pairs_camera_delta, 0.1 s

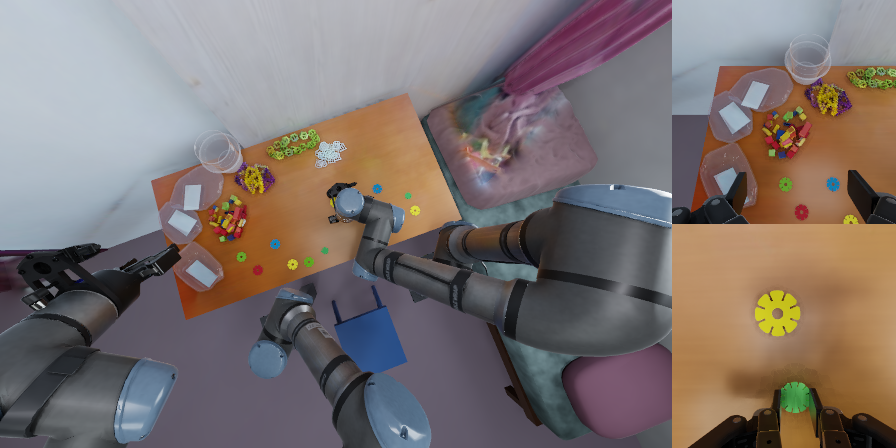R 38 -28 867, 1 10 99, 94 -35 3, 28. L -397 67 467, -17 -36 92, 93 -35 4, 88. Camera 890, -1 -10 -100

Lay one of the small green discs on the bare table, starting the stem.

R: position x=+2 y=+58 z=+1 grip=-13 | L: position x=+0 y=+0 z=+0
